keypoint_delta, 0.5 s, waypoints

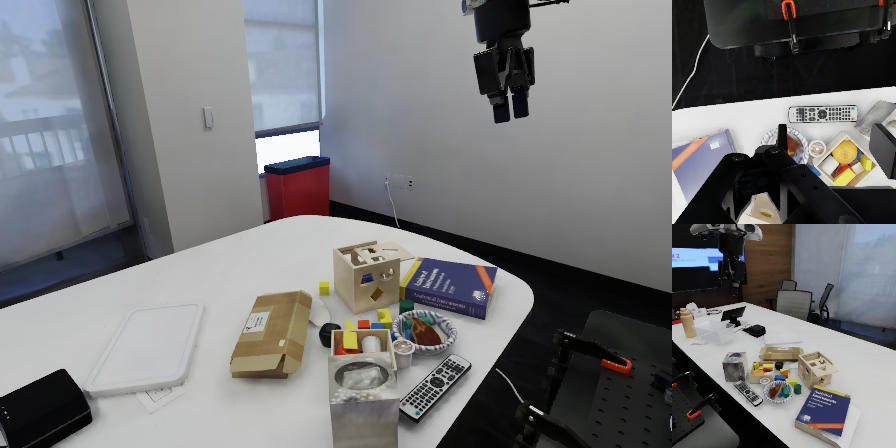R 271 75 626, 17 97 -16, -74 2 -68, 63. Camera 616, -1 37 93, 100 3 0

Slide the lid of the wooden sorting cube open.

R471548545445504463535501550
